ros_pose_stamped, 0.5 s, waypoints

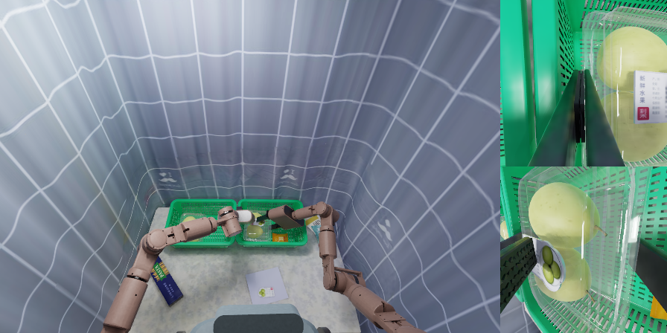R 621 -97 86, 23 66 -71, -7 -72 -69, 82. L 631 10 90, 42 -22 -88, -9 -97 21, 0. Camera -84 30 1229, 69 -4 -72, -3 -100 3
right_pose: {position: {x: 0.6205, y: -0.0972, z: 0.0857}, orientation: {x: -0.922, y: 0.078, z: -0.094, w: 0.369}}
right_gripper: {position: 0.0820}
left_pose: {position: {x: 0.6314, y: 0.0101, z: 0.0899}, orientation: {x: 0.970, y: -0.021, z: 0.216, w: 0.111}}
left_gripper: {position: 0.0000}

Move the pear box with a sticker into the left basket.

right_pose: {position: {x: 0.6198, y: -0.0954, z: 0.0896}, orientation: {x: -0.919, y: 0.075, z: -0.095, w: 0.375}}
right_gripper: {position: 0.0818}
left_pose: {position: {x: 0.6299, y: 0.0047, z: 0.0928}, orientation: {x: 0.970, y: -0.019, z: 0.214, w: 0.117}}
